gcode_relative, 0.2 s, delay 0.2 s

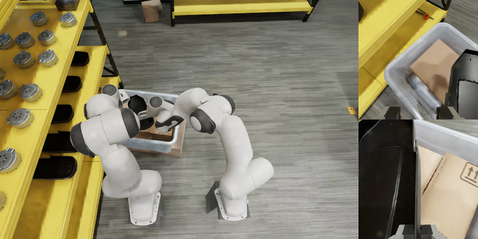R 513 210 59, 26 19 -95, 34 -93 -10, 5. L 496 423 194, 24 19 -95, 58 -82 -2, 34. Camera -196 50 1261, 49 -2 -87, -5 -100 -1

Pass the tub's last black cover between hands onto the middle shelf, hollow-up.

T1 G91 G1 X-2.4 Y-10.4 Z11.8 A0.5 B0.2 C3.1 S0.0
T2 G91 G1 X1.6 Y-20.9 Z4.6 A0.6 B-0.1 C-1.2 S36.1
